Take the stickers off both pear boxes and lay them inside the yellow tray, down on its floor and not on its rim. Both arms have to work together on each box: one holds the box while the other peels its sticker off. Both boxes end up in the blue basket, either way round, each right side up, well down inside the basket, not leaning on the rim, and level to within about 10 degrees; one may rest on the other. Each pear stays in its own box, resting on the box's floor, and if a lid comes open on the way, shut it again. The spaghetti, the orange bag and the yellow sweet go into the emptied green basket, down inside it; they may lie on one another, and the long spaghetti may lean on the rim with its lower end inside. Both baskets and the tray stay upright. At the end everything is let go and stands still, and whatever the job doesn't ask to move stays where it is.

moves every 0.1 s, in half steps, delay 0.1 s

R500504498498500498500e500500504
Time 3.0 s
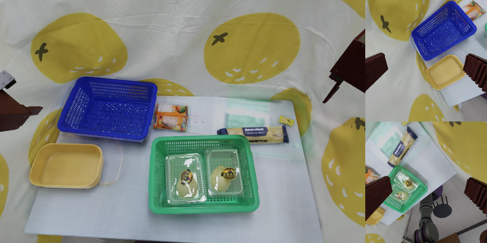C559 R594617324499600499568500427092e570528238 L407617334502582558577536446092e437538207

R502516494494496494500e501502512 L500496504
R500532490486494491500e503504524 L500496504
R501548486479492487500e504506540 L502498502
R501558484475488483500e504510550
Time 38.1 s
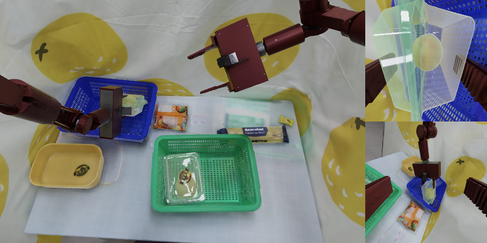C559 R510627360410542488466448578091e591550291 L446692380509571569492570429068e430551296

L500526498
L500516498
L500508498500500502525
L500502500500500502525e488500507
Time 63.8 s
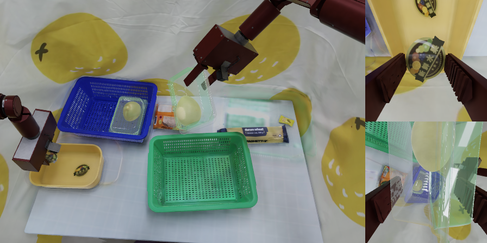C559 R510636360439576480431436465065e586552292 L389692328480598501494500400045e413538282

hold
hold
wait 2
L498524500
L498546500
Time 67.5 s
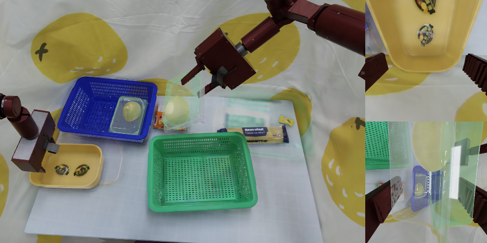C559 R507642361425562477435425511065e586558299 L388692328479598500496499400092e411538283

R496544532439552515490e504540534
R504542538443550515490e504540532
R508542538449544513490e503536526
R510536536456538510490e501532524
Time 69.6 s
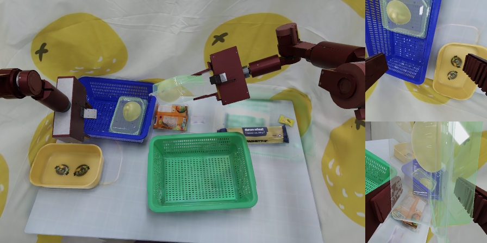C559 R509657374407537494474449582065e587571309 L430666348501595530507530405092e416530261

L623418522523498477500e502488450
L621420514521498477500
L624418504519498475500
L630414496519498475500
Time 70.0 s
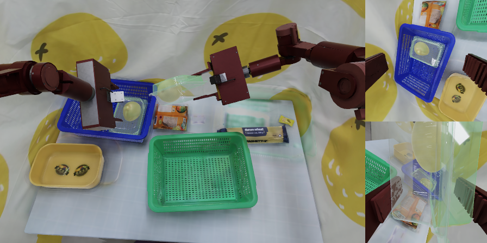C559 R509657374407537494474449582065e587571309 L460647353518587547517544412092e418527248

L623418486517500475500
L611424480515500477500
L585442482509500482500
L561460485507502488500
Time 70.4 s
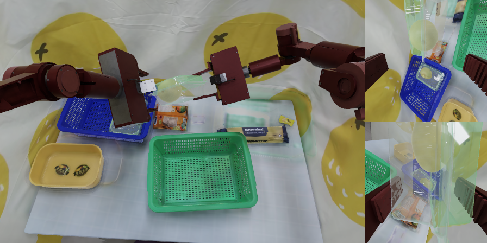C559 R509657374407537494474449582065e587571309 L481632350530578555525550417092e419526240

L528480493504500494500
L508494498
hold
hold
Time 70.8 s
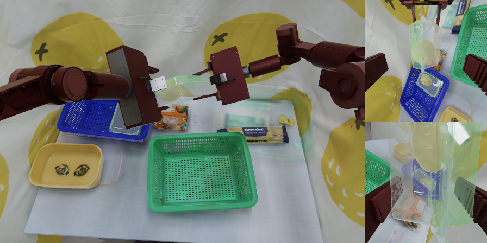C559 R509657374407537494474449582065e587571309 L487628349533575557527550418092e420527239

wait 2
L504512510
L509524520
L518544535
L526562549
L526562545
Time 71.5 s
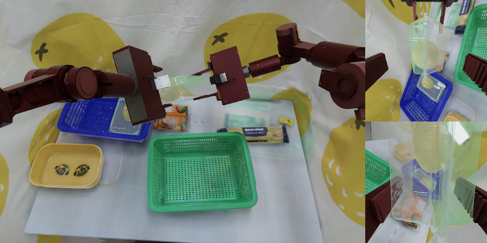C559 R509657374407537494474449582065e587571309 L489634355533575558527551418092e422527246

L522554537
L515538527
L511528515
L506516506500500500460
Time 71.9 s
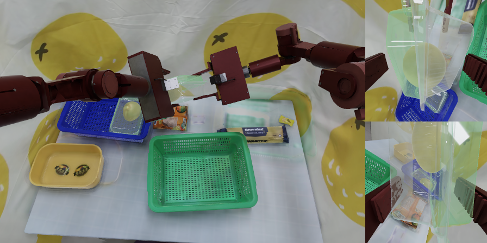C559 R509657374407537494474449582065e587571309 L493644362533575557527550418092e425531260

L502504502500500500460
L500500500500500500460
L500500500500500500460
L498500502500500500460
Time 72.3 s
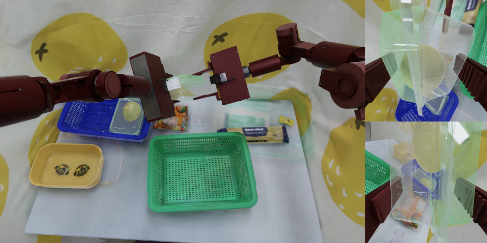C559 R509657374407537494474450582065e587571309 L494645363533575557527551418069e426531261

L500500502500502500460
hold
hold
hold
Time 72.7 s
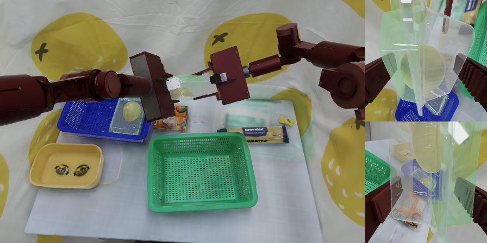C559 R509657374408538494474450583065e587571309 L494645363533575557527550418069e426531261

hold
R500500498500500500527
R500500500500500500527
R500500500498502500520
hold
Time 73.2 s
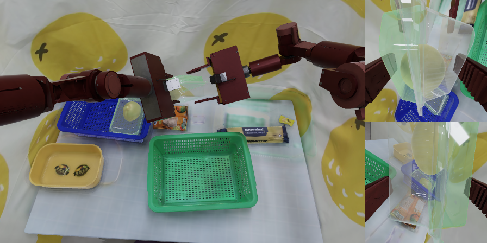C559 R508657374407537494474448581091e587571309 L494645363533575557526550418069e426531262

hold
hold
R504496500 L490506500
R510492500 L480514501
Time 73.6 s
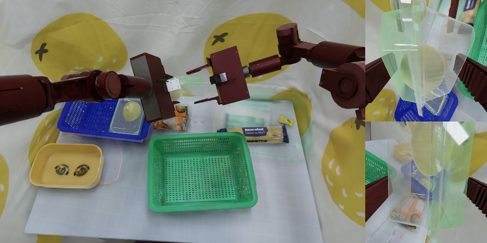C559 R508656374407537494474448582091e588571308 L494646363533575556526550418069e425531263

R518488499 L466526504
R522484497 L454534506
R518488497 L464528504
R514490499e524496497 L474520503
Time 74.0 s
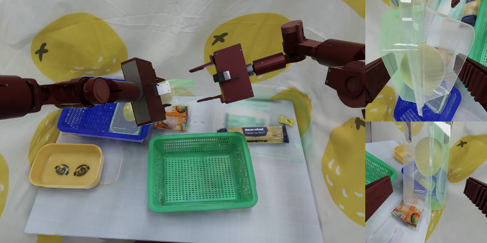C559 R511654373407537494474448582091e589569307 L487651363533575557526550418069e418531268

R508496500e522500499 L486512503
L496502502
hold
hold
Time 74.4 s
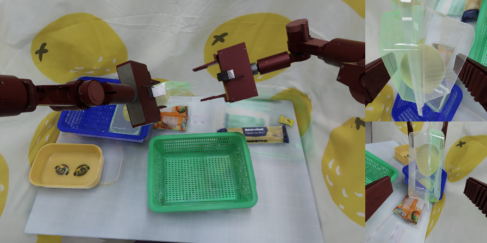C559 R513653373407537494475449582091e592568307 L484653364533576556526550417069e415532271

hold
L482502507502500506490e510498492
L433504527507500520490e519496479
L372500548514498533490e524494467
L321488559518496545490e526494457
L291470558519496551490e528494453
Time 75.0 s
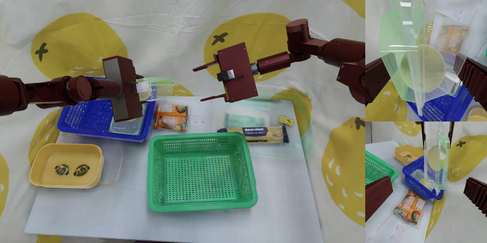C559 R513653373407537494475449582091e592568307 L464653371519576562516560421069e418531266

L284450549515496551490e526496453
L299440532510492546490e526498457
L337442518510492536490e520498463
L400460507505494522490e511500477
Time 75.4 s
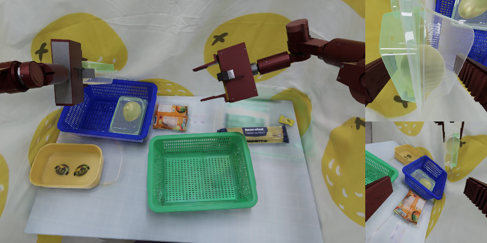C559 R513653373407537494475449582091e592568307 L421644380490572569495569428069e424530257

L462484502502496508490e506500492
L494496500
hold
hold
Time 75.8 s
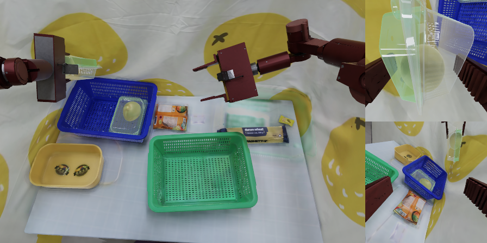C559 R513653373407537494475449582091e592568307 L412640380484569570492570429069e425530255

hold
L500522500
L500544500
L500586500
L500622498
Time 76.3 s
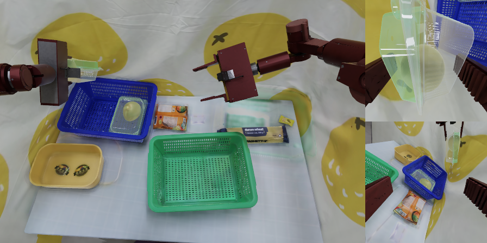C559 R513653373407537494475449582091e592568307 L412646381484568571491571430069e425531259

L500604496
L500568498
L500532500
L500510498
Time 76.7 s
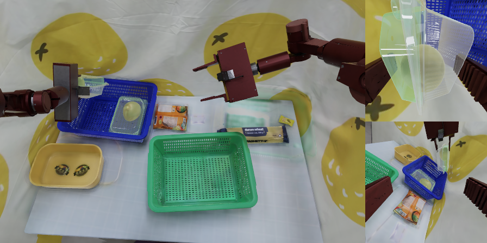C559 R513653373407537494475449582091e592568307 L412664380484569570491570429069e424536274

hold
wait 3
R520512495491502488500 L498512502
R540526490485504477500 L500524502
R577548482474508457500 L500552506
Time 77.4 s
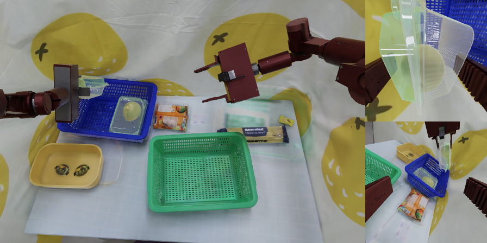C559 R516655373409542494473454585091e590567306 L412666381484569571492571430069e424537277

R609566475463514440500 L500578508
R633572477465520432500 L500586506
R643574481469524431500e461486488 L502588506
R646570489475526435500e470496494 L502572506
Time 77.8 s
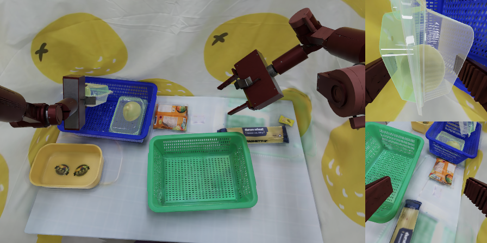C559 R540669368434575488473491596091e580562302 L412681382484568571492571430069e424545290

R638564495481526441500 L500560502
R612578496488522451500 L500544502
R588594498490518460500 L500536500
R548582498495510478500e505532524 L500524500
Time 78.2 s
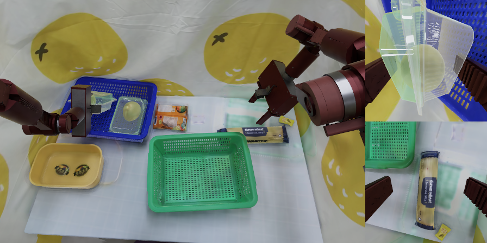C559 R567685367467593486492512599091e574564303 L413693383484569570491570429069e424553300

R516568499500502492500e527522521 L500514500
R502534500 L500506498498500500524
R500508500 L500502500498500500524
L500502500500500500517
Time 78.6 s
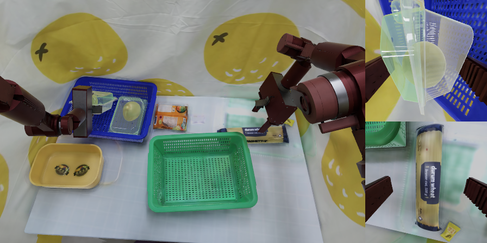C559 R571696367474595486496513599091e575569306 L413694384484569571492570429084e424554302

hold
hold
hold
L500492496
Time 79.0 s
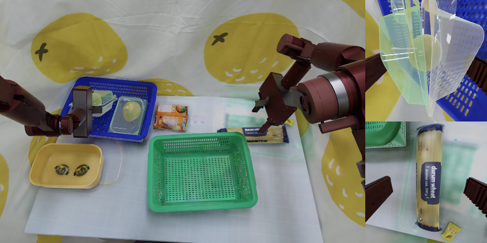C559 R571696366473595486496514599091e575569306 L413694384484569571492570430092e424554301

L498486492
L498476490498500500500
Re524496501 L500460494496500500500
Re530494501 L500486490488500503500
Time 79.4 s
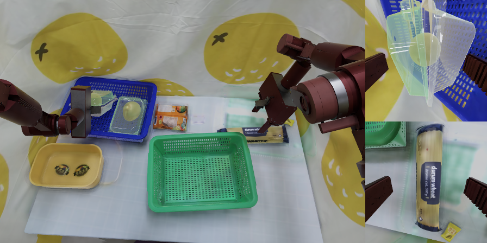C559 R570696366473595485496514599091e576569306 L412690382484570569492569428092e424552298

L499514486480500503500
L499530488476500503500e506504504
L500534494478500503500
Re524498501 L500538496478500501500
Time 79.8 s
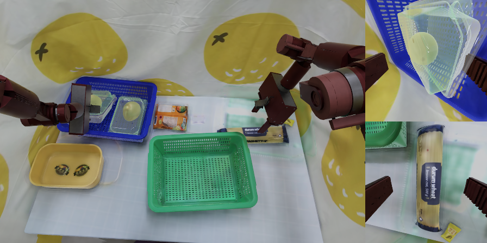C559 R571696366473595485495514599091e579568306 L412693380482579559490558419092e425550296

Re528496501 L500540494476500501500
L498534496482500503500
L500528496486500503500
L499512486488500501500
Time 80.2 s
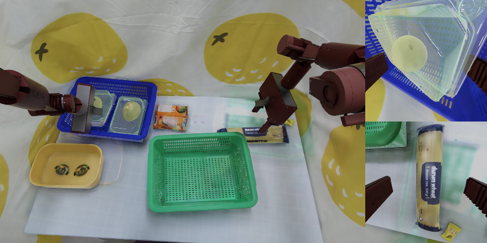C559 R571696366473595485496514599091e582567306 L412701378481586547490545412092e429554299

Re520500501 L497500480490500500500
Re524498501 L497496482482500503500
L497496488474500503500
L500506496472502503500
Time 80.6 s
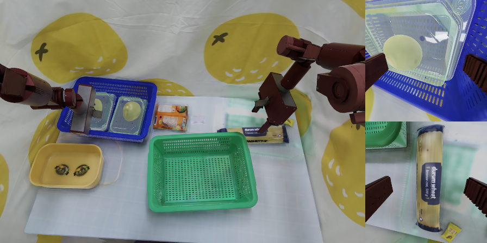C559 R571696366473595485496514599091e585567306 L411702375480591535489534406092e432555299

L500520496470500503500
L502524502478500503500
Re520500501 L502526502486500503500e487524529
Re522500501 L500516498494500502500e479508517
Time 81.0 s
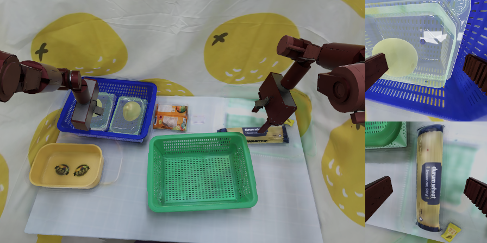C559 R571696366473595485496514599091e585567306 L412705375478596519489517402092e435560302

L498502500
L500484498502502500500
L500468496
L498464494502500498500
